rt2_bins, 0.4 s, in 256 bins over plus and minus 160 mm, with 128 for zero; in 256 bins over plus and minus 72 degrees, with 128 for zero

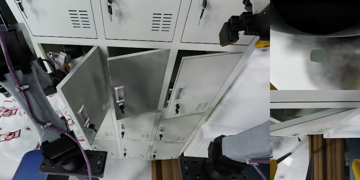R 275 -277 309, 48 -2 -88, -1 -100 1, 93. L 392 327 86, 87 -44 -20, -44 -90 4, 81. Camera -143 25 525, 68 3 -73, 6 -100 2

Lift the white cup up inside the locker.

0 128 128 128 128 128 128 0 158 124 129 130 126 131 85
